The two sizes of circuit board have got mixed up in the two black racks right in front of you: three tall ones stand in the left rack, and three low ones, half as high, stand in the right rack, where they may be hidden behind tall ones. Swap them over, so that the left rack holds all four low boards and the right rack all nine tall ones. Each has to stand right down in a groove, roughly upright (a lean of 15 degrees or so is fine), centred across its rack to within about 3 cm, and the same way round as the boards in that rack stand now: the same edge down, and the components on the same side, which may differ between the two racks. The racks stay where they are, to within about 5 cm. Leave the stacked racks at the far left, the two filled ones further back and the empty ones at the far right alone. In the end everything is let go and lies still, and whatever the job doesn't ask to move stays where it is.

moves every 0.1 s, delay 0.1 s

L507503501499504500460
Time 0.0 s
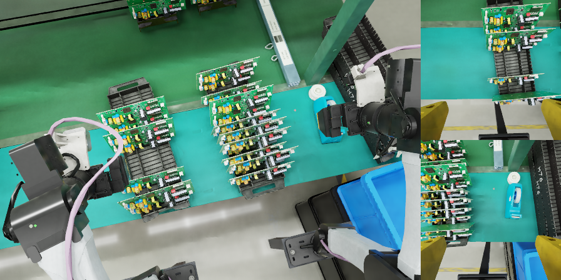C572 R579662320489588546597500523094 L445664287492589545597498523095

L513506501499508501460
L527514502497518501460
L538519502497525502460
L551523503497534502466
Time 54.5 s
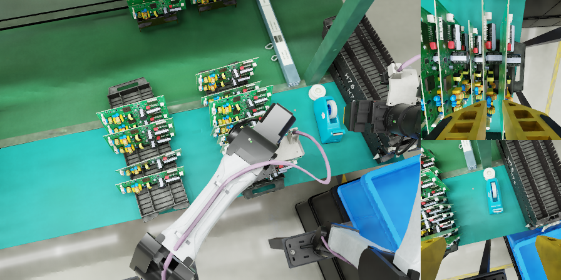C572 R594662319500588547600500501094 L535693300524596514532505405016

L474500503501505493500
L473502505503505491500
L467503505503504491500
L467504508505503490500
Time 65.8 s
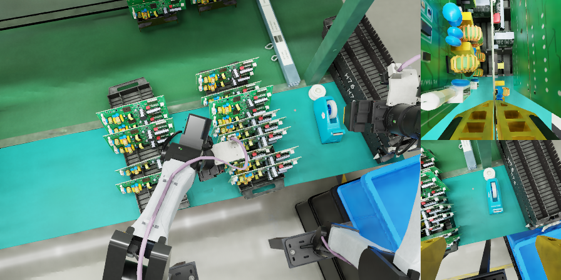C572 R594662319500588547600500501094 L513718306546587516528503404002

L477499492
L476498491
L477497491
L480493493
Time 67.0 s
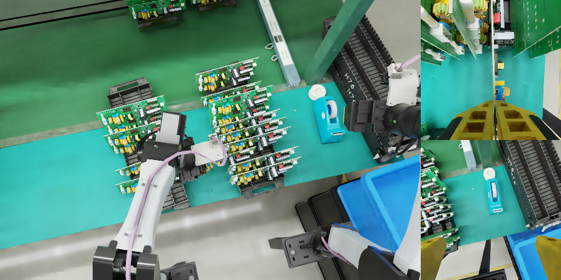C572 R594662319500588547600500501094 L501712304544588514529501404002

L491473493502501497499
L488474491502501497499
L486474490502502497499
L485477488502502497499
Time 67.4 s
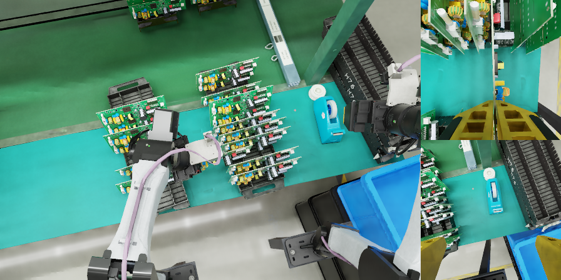C572 R594662319500588547600500501094 L498708303544589515530501405002

L484478487503502496499
L484481485503502496499
L484483484503501496499
L485485483503501495499
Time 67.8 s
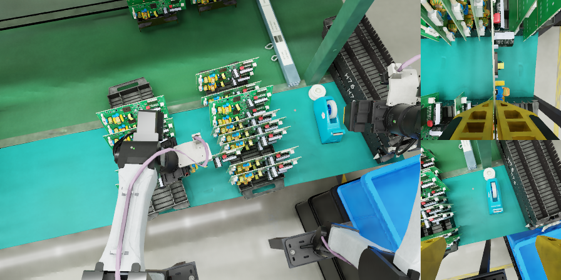C572 R594662319500588547600500501094 L491704300542589515531502405002

L485488482502501495499
L484491479502500494499
L483495476501499494499
L481498472501499494499
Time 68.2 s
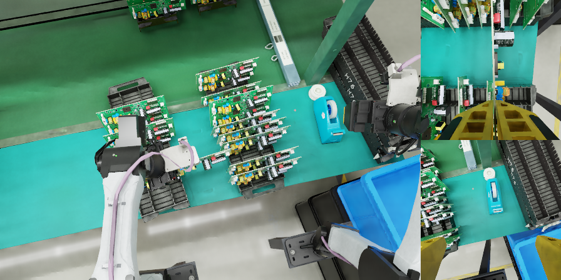C572 R594662319500588547600500501094 L483701298542589518533503406002

L480499471501499494499
L479502468501501494499
L478504466501503494499
L489502473501504494499
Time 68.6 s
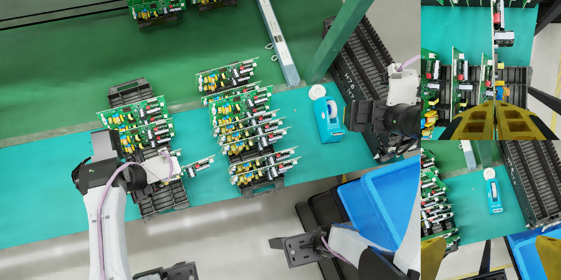C572 R594662319500588547600500501094 L473702291541589520538503408002

L490504473502506494499
L488507472503507494499
L484509470502507493499
L486510472503507493499
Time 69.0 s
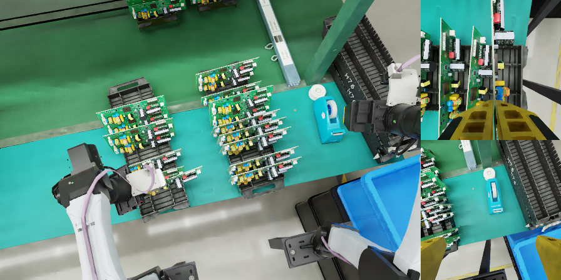C572 R594662319500588547600500501094 L465705285541589519537503407002

L493510477503509493499
L498511480502509492499
L503508485501507492499
L506507486501505493499
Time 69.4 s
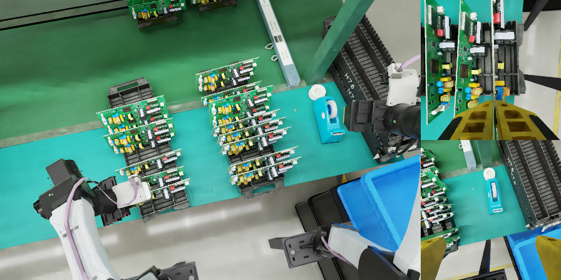C572 R594662319500588547600500501094 L457708279542589519533505406002

L508507487501503493499
L508507487500502493499
L507506489501501493499
L507506492501501493499
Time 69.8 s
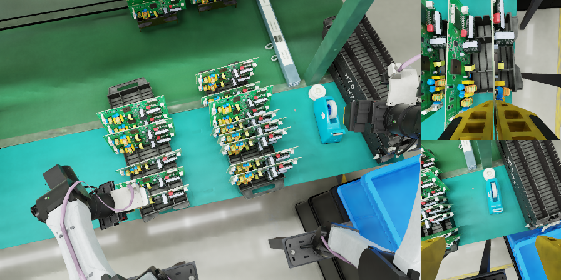C572 R594662319500588547600500501094 L455711277543588518529505405002

L508508493500500493499
L509509495500500494499
L510507495501500494499
L510504495501500494499
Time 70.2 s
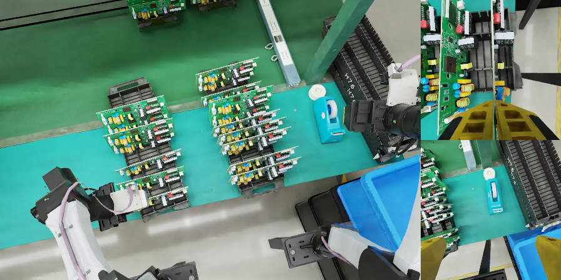C572 R594662319500588547600500501094 L455713276544588517529505404002

L509502495501500494499
L510501495501500494499
L510501495500499494499
L510500494500499493499
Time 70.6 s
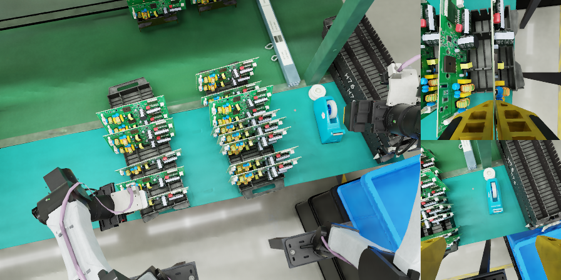C572 R594662319500588547600500501094 L455714276544588518528505404002

L509499496500499494499
L507498497501499495499
L507498497500500496499
L505498497
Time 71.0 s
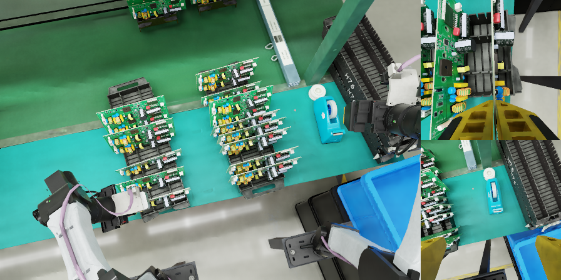C572 R594662319500588547600500501094 L456715275547586519529505404002

L503498498
L501498499
hold
hold
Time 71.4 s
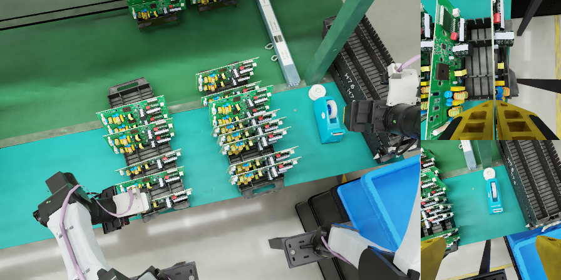C572 R594662319500588547600500501094 L457714275549585518529504404002

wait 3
L499502501499500500499
L499507500497500499499
L500512500496500497499
L500516499494500496499
L501518500496500498499
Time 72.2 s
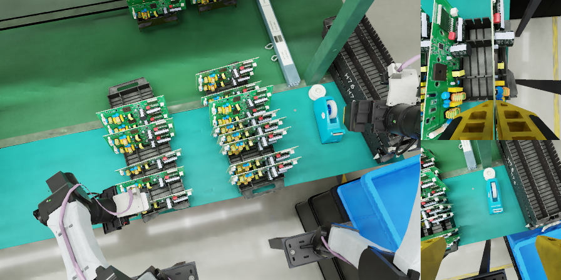C572 R594662319500588547600500501094 L458715274551585516529501404002

L501518501499499501499
L501517502501499503499
L500516501500499504499
L500514500499499504499
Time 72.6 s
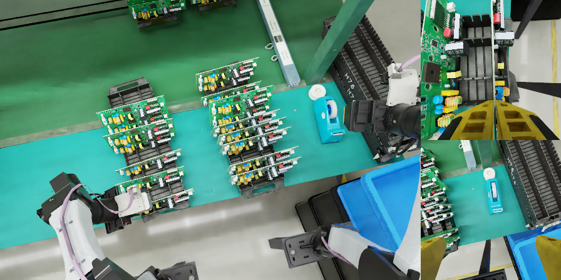C572 R594662319500588547600500501094 L458719275552584517530500405002

L500513500498500504499
L500513500498500504499
L500513501497500505499
L501512501496500507499
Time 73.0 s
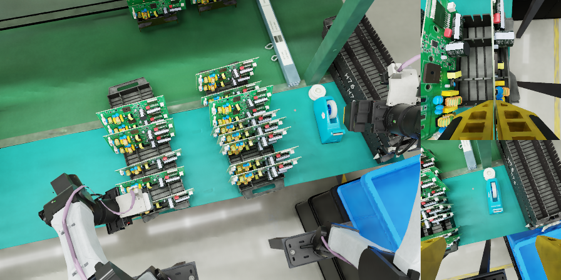C572 R594662319500588547600500501094 L459719275551584518531502405002

L500511501495500508499
L499511500495500508499
L497511499496500507499
L496511499497500506499
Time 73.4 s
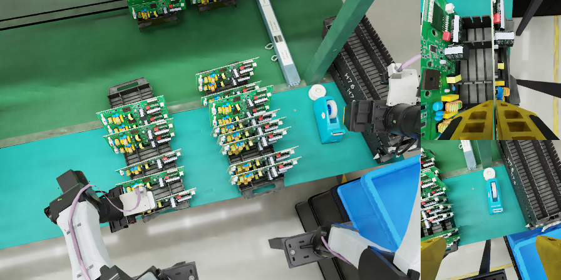C572 R594662319500588547600500501094 L460719275548586516531501405002

L495511499497500506499
L495511499497500505499
L500500500500500500499
hold
hold
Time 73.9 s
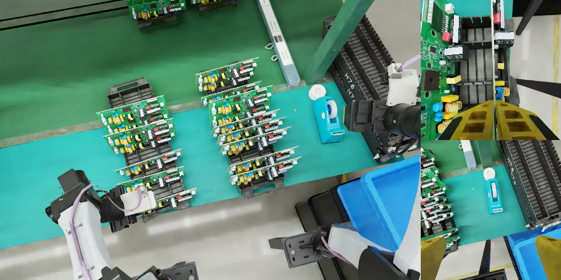C572 R594662319500588547600500501094 L460719275548586516531501405002

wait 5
L500501500500500500517
L500501500500500500517
L500500500500500500512
hold
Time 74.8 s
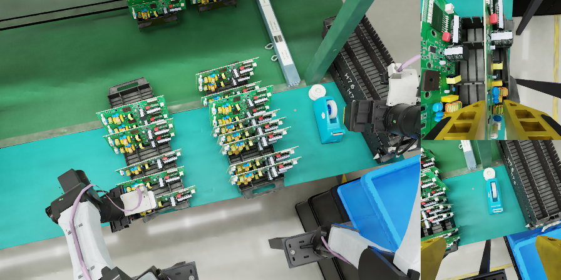C572 R594662319500588547600500501094 L460719275548586516531501405017

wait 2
L500497500502500502500
L499494501503500503500
L499491502505500504500
L498489502506500505500
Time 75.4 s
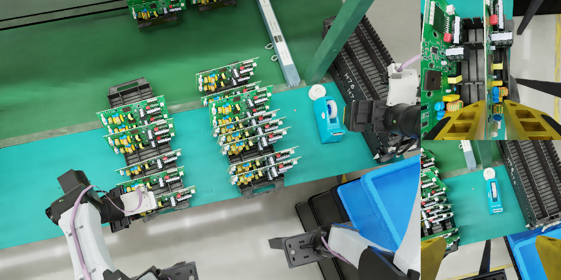C572 R594662319500588547600500501094 L460718275547587517531502405017

L498488502506500505500
L498488502506500505500
L499489501506500505512
L499489501506500505512
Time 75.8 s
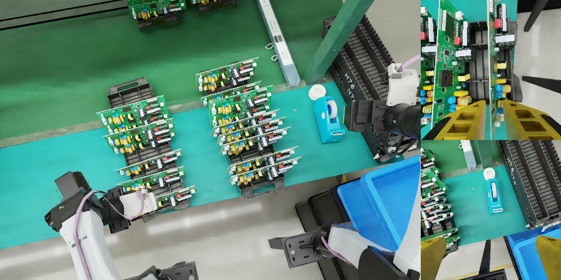C572 R594662319500588547600500501094 L460714276542587524530511405020

L499486503507500505507
L499483505507500506500
L500475517506501506500
L501466529506502506500
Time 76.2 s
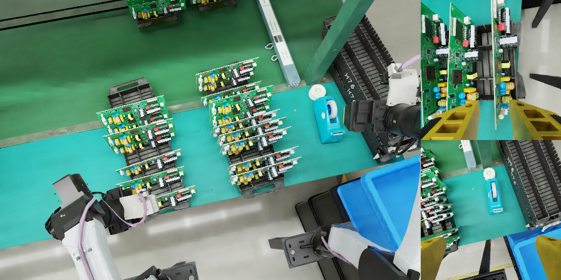C572 R594662319500588547600500501094 L460710276538588529530518406030

L499460545503502505500
L498461552499500504500
L498472550495498502500
L499479544493497501500
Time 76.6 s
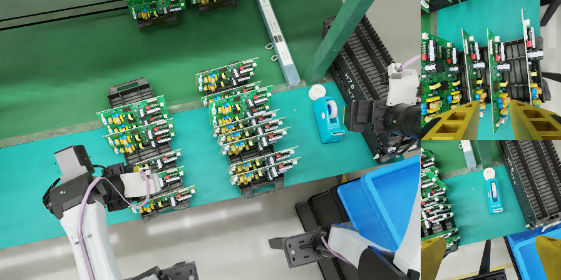C572 R594662319500588547600500501094 L462697291537587532522525406030

L499484539492496501500
L498489526493496501500
L498491527493496501500
L498492530492496500500
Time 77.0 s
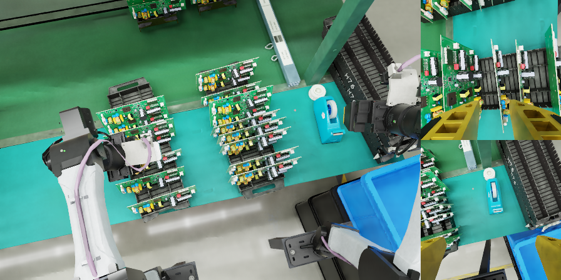C572 R594662319500588547600500501094 L463692304538588527523519405030

L499491538492497500500
L499496541491497500500
L500500539489496500500
L499502526491496500500
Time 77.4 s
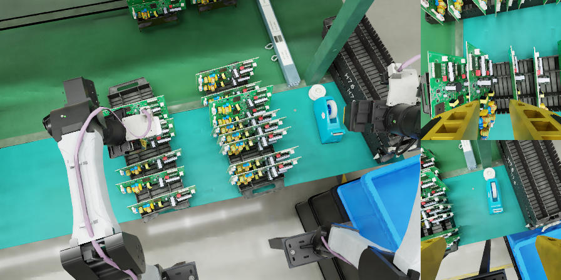C572 R594662319500588547600500501094 L464689317540589522524513404030

L499509520490496500500
L499513515489496500500
L498519515490497500500
L498525511490498500500
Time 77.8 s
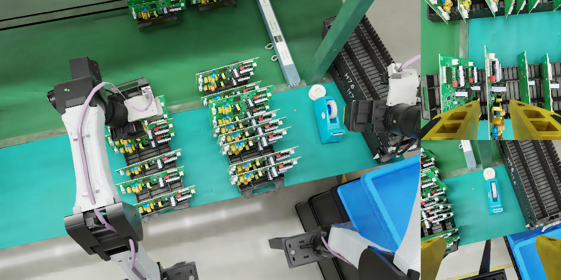C572 R594662319500588547600500501094 L464690324541590516527505404030

L498520503492499501500
L497515503494499501500
L496513504496499502500
L496510504497499502500
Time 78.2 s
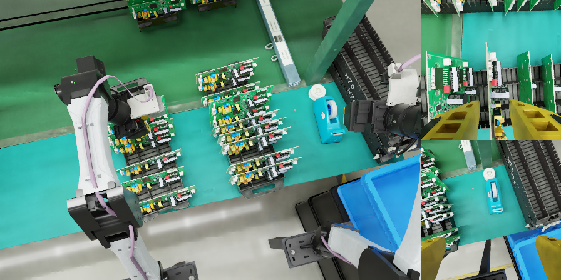C572 R594662319500588547600500501094 L464697326543590508528496404030

L496513504496499502500
L497513504496500502500
L497513504496500502500
L497510504497500502500
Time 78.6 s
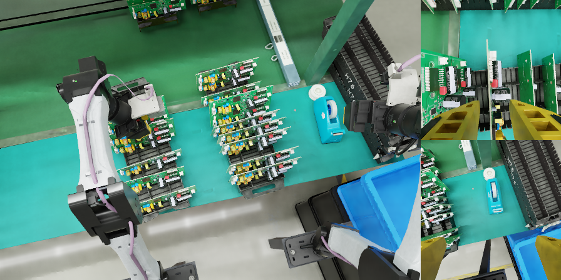C572 R594662319500588547600500501094 L464700327544590506528492404030

L497510503498500502500
L497510503498500502500
L497513503497500502500
L497513503497500502500
L497511503497500502500
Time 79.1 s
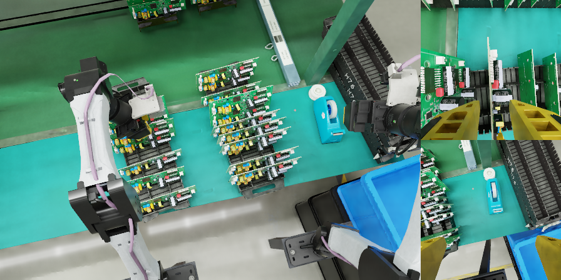C572 R594662319500588547600500501094 L464701327544590504528491404030

L497509503498500502500
L497507503
L497506503
L497506503
L497505503
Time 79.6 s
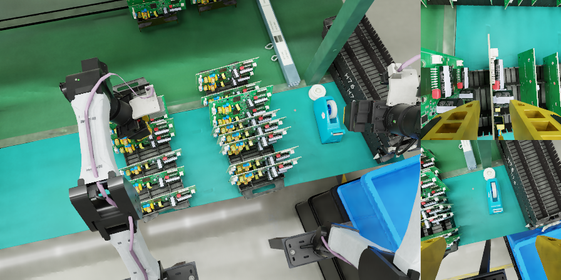C572 R594662319500588547600500501094 L464703327545589503528489405030

L498502502
L499500502
hold
hold
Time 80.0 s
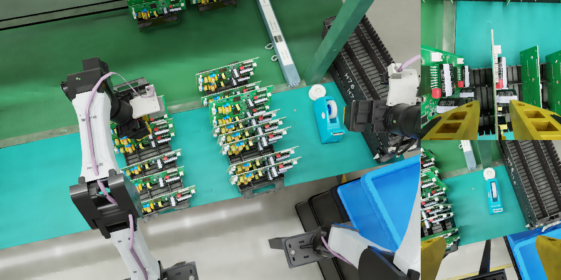C572 R594662319500588547600500501094 L463704328543590502528489405030

hold
hold
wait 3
L500500500500500500470
L500500500500500500470
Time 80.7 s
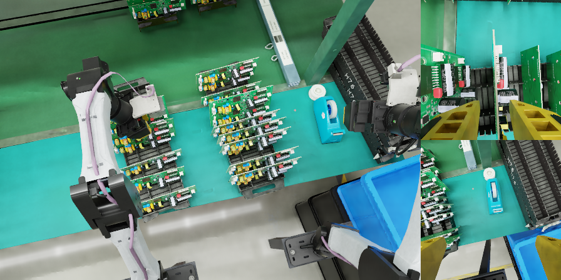C572 R594662319500588547600500501094 L463704328543590502528489405020

L500500500500500500489
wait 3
L500494499503501501499
L501489497504501501499
L502477496507501502499
L504465495510501503499
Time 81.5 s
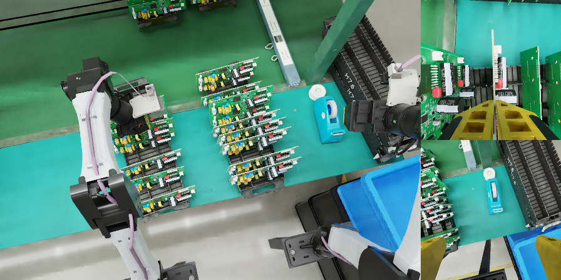C572 R594662319500588547600500501094 L463704327543590502529488405002

L513450494512500502499
L523436493514498502499
L532432492514497500499
L536435492512495498499
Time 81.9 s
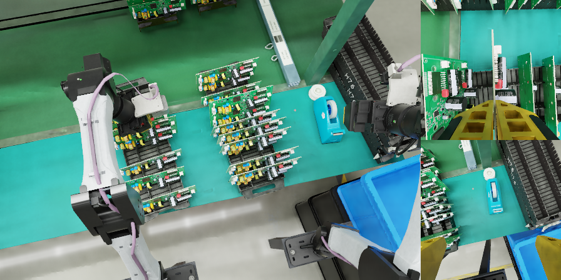C572 R594662319500588547600500501094 L467696327541591508528496404002

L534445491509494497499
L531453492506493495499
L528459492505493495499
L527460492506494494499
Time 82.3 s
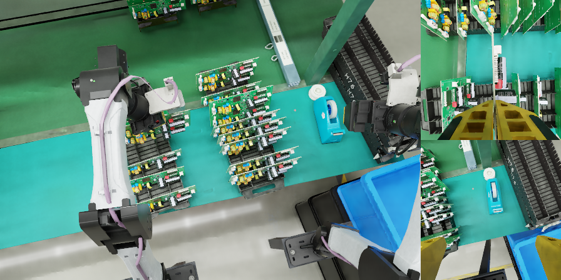C572 R594662319500588547600500501094 L477685326540591514529502404001

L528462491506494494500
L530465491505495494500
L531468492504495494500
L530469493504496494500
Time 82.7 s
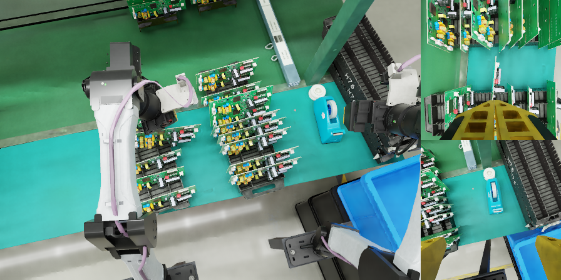C572 R594662319500588547600500501094 L485678325541589518531505405000

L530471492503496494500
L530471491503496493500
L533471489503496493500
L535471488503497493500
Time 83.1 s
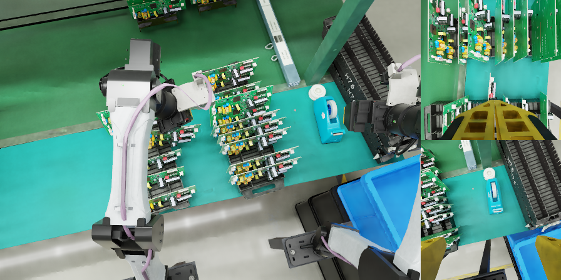C572 R594662319500588547600500501094 L495674324543588518531504405000

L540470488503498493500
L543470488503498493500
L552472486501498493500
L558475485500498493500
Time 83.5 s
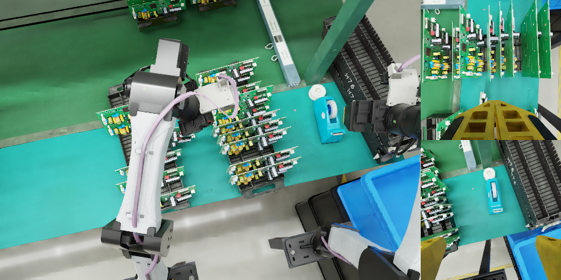C572 R594662319500588547600500501094 L506670321546587518530504405000

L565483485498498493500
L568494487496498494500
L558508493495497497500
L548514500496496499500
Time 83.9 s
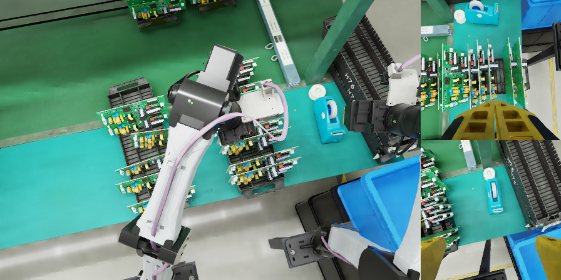C572 R594662319500588547600500501094 L530665313551585513524501403000

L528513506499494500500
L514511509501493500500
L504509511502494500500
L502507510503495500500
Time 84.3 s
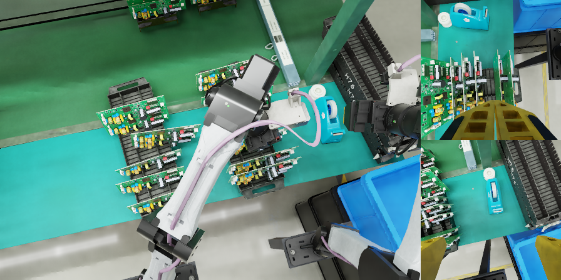C572 R594662319500588547600500501094 L540670311550586508523496403000

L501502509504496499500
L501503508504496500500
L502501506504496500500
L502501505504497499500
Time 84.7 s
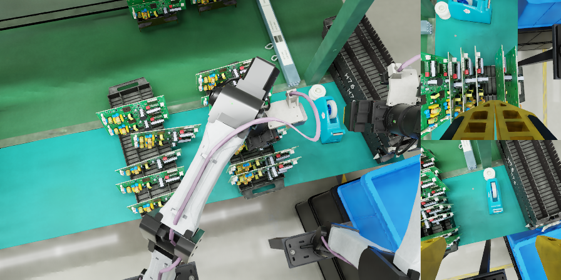C572 R594662319500588547600500501094 L540677313546588508526495403000

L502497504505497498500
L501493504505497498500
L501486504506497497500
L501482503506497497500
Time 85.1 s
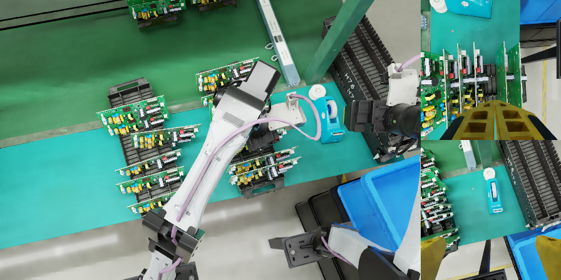C572 R594662319500588547600500501094 L541681313544589506526494404000

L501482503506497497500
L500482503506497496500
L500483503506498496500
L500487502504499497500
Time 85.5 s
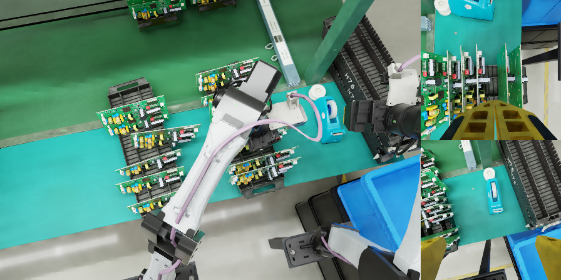C572 R594662319500588547600500501094 L541678313546588510527497404000

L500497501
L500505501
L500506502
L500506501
